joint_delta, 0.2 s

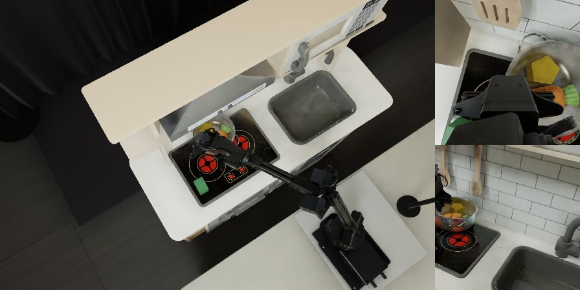R joints 29 33 -36 -7 71 17, 433 216 50, 39 10 -92, 21 -98 -2, 9. Camera 169 348 953, 25 -18 -95, -58 -82 1

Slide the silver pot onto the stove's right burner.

R501499497495506503491
